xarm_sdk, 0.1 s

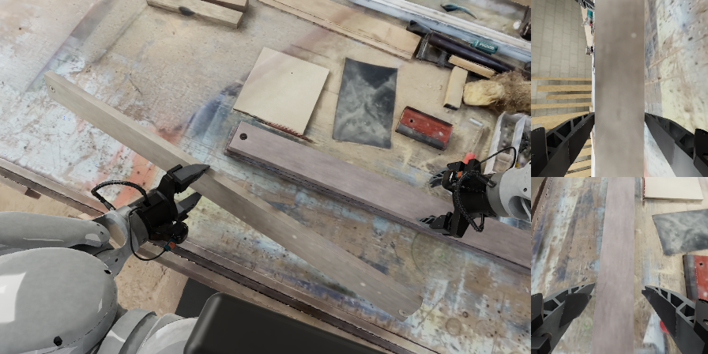R 387 -214 88, 4 43 -90, 100 -5 2, 78. L 271 229 104, 81 -38 -45, -45 9 -89, 66. Camera 86 27 835, 30 11 -95, 34 -94 0
right.set_servo_cartesian([387.1, -214.4, 88.4, 178.7, -25.8, 87.7])
right.set_gripper_position(844)
left.set_servo_cartesian([271.4, 229.1, 103.6, -116.8, -5.4, -112.1])
left.set_gripper_position(711)

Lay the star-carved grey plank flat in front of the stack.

right.set_servo_cartesian([383.9, -210.6, 94.4, 179.8, -25.1, 87.1])
right.set_gripper_position(850)
left.set_servo_cartesian([269.8, 219.5, 116.0, -109.0, -4.1, -113.7])
left.set_gripper_position(508)
